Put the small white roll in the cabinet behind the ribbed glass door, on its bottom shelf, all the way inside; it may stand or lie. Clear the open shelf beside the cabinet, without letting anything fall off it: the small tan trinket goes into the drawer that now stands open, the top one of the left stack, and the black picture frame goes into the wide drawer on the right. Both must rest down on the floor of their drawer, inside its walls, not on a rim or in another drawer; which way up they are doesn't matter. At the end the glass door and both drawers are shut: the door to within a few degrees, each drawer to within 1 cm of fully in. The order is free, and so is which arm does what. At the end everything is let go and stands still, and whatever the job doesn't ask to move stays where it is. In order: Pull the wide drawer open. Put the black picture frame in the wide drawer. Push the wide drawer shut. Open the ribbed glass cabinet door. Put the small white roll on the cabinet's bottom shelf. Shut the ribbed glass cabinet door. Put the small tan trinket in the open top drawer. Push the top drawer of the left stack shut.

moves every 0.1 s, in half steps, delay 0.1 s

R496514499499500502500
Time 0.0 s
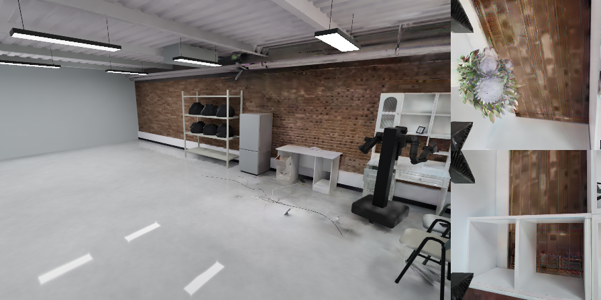C514 R999701999563527573576501435108e999717967 L999701999593528524525502403108e999714999

R493530496497500503500
R481568493492500509490e453456460
R472598491487500512490e445438445
R461630486482500518482
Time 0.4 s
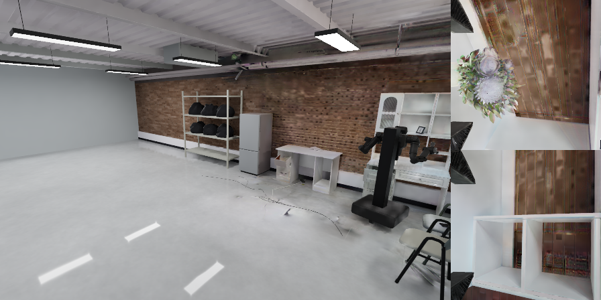C514 R999711999562533571575500434102e999712962 L999701999593528524525502403108e999714999

R456642486483500520486
R455646488483500520482e475444457
R457644488483500520487e493448454
R452648487481498520482
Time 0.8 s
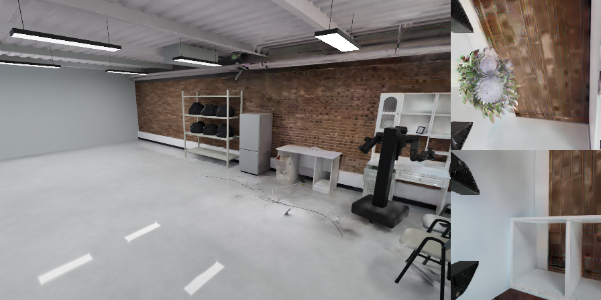C514 R999739999558548565575500434082e999703955 L999701999593528524525502403108e999714999

R454644486482498518487
R457640488484498517482
R457640488482500518487e525500486
R459638489482500518482e530508489
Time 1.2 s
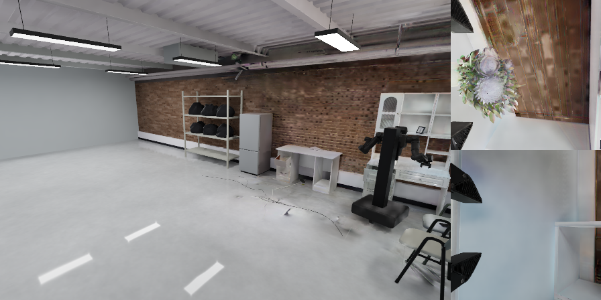C514 R999768999552563558575500433062e999701952 L999701999593528524525502403108e999714999

R460636491484498515487
R466622491485500515484
R469608492487500514490
R482572495492500507491
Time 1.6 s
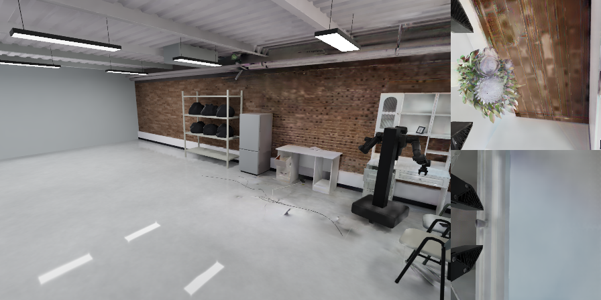C514 R999793999544574550575500434045e999704953 L999701999593528524525502403108e999714999

R487546500495500504495
R496520501
R501506502
hold
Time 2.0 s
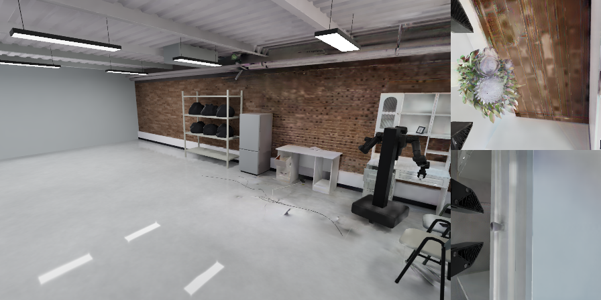C514 R999799999543576548575500434040e999706954 L999701999593528524525502403108e999714999

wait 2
R504510507
R510518512
R517528524
R523536531503500497500
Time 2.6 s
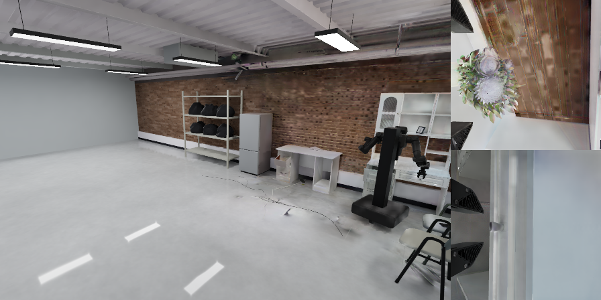C514 R999803999543577548575500434040e999709957 L999701999593528524525502403108e999714999

R525538536
R524540533
R521530529e532522518
R517522522503500497500e526514511
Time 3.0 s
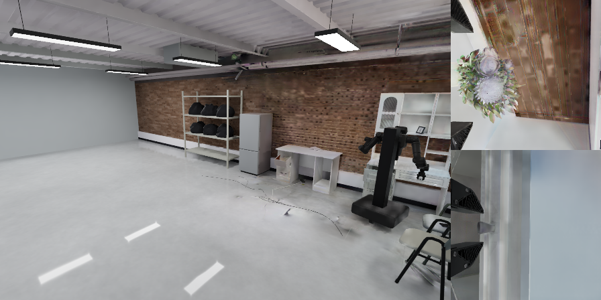C514 R999810999544575549575500433040e999714961 L999701999593528524525502403108e999714999

R510512512501498498460
R503504503500500500460
R502498501500500500470
R502498499500500500483
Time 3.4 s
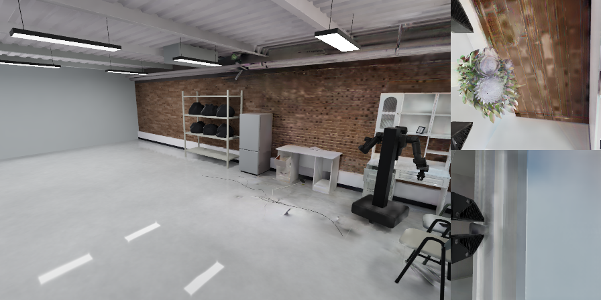C514 R999812999544575550575500434018e999716962 L999701999593528524525502403108e999714999

R502498499500500500483
R502498499500500500483
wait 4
R492500488
R481500476
R459500452
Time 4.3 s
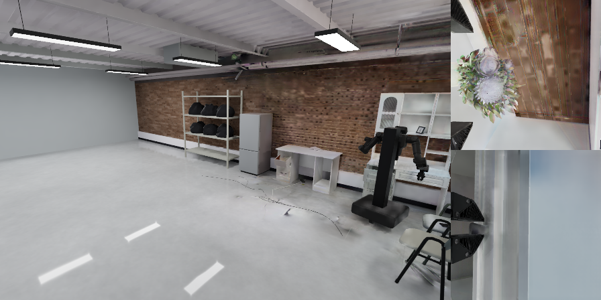C514 R999812999544575550575500434018e999713960 L999701999593528524525502403108e999714999

R443500431
R430500418
R427500415
R425500415
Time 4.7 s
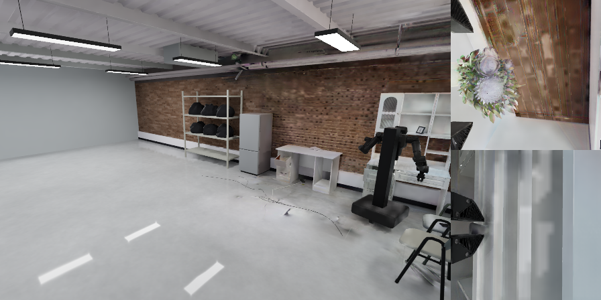C514 R999812999544574550575500434018e999705954 L999701999593528524525502403108e999714999

R425500415
R425500413
R425500413
R428500417
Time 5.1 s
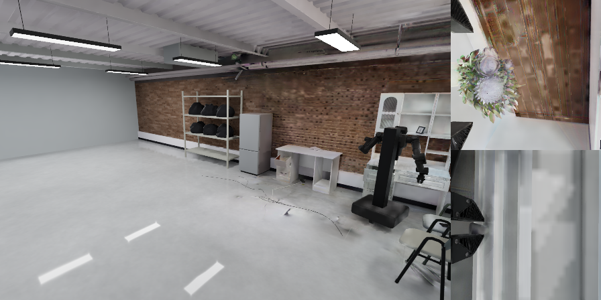C514 R999812999544574550575500434018e999696950 L999701999593528524525502403108e999714999

R431500420
R449500440e492472486
R465500458e500480487
R484500480
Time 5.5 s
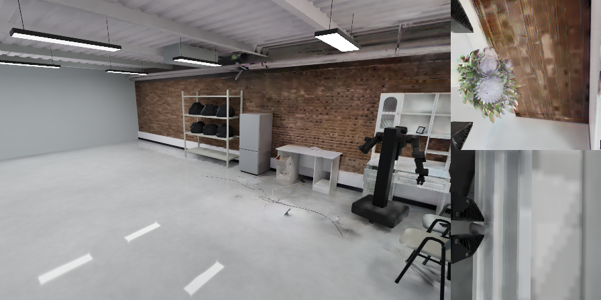C514 R999812990544575550575500434018e999690948 L999701999593528524525502403108e999714999

R493500492
hold
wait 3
R499500498500500500521
R499500498500500500521
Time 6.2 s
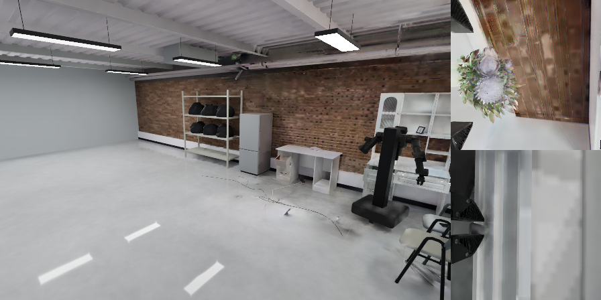C514 R999812990544574550575500434019e999689947 L999701999593528524525502403108e999714999

R498502499500500500517
R496502499500500500507
hold
hold
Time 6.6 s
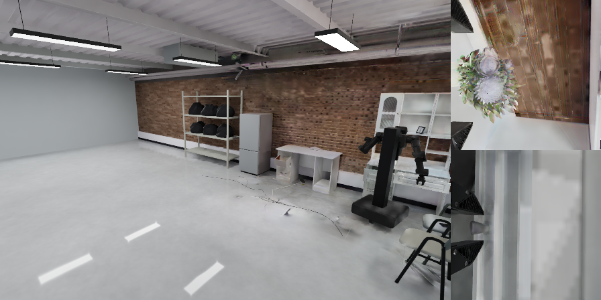C514 R999812989544574550575500434037e999689947 L999701999593528524525502403108e999714999

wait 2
R494488495
R491474490
R491436478507500494500
R494406471512500490500
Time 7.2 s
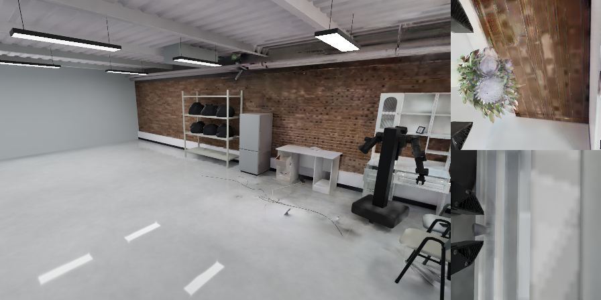C514 R999803988546571553575500434037e999684946 L999701999593528524525502403108e999714999

R512386463525502478510
R534374467538500466510
R552384491534498467510
R565392525530496473506
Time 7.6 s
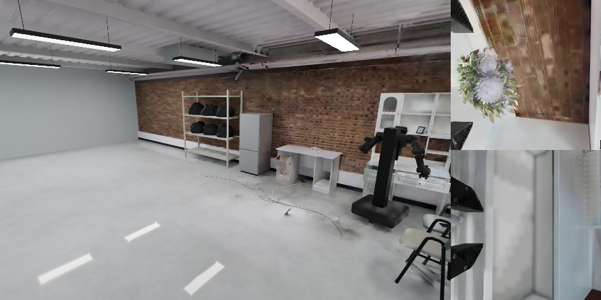C514 R999781984557549566575501434046e999680945 L999701999593528524525502403108e999714999

R571400565524492481500
R572410583515488487500
R570408592512486490500
R568408591512486492500
